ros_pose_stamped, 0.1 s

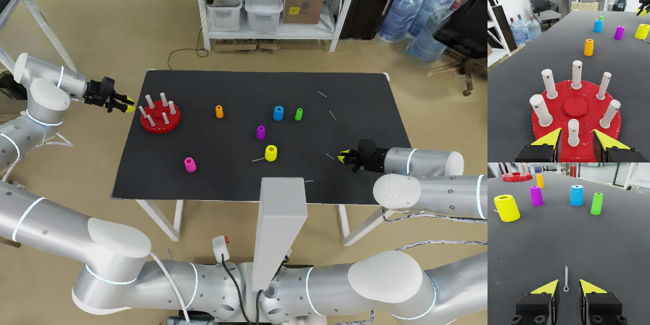R 487 -348 42, 48 61 -63, 78 -62 0, 19. L 668 509 106, 19 -69 -70, -96 -26 0, 30. Camera -85 8 969, 50 3 -87, 4 -100 -1
right_pose: {position: {x: 0.4873, y: -0.3476, z: 0.0416}, orientation: {x: -0.814, y: -0.393, z: -0.386, w: 0.187}}
right_gripper: {position: 0.0195}
left_pose: {position: {x: 0.6683, y: 0.5086, z: 0.1057}, orientation: {x: 0.732, y: -0.559, z: 0.310, w: 0.235}}
left_gripper: {position: 0.0298}

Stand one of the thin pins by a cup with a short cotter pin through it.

right_pose: {position: {x: 0.4895, y: -0.3440, z: 0.0380}, orientation: {x: -0.814, y: -0.392, z: -0.386, w: 0.188}}
right_gripper: {position: 0.0185}
left_pose: {position: {x: 0.6693, y: 0.5044, z: 0.1016}, orientation: {x: 0.733, y: -0.557, z: 0.310, w: 0.237}}
left_gripper: {position: 0.0293}
